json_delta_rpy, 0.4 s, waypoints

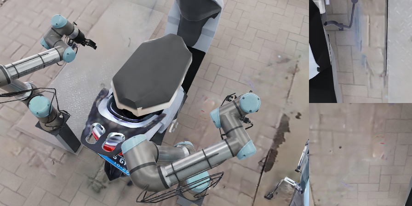R 376 -539 935, 50 1 -87, -1 100 1, 88. L 476 431 772, 34 -22 -91, 5 97 -22, 88. Camera -351 -410 2066, 43 20 -88, 42 -91 0

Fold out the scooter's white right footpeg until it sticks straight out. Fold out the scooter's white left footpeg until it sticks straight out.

{"left": {"position": {"x": -12.7, "y": -83.8, "z": -195.0}, "rotation": {"roll": -12.7, "pitch": 9.6, "yaw": -4.2}}}
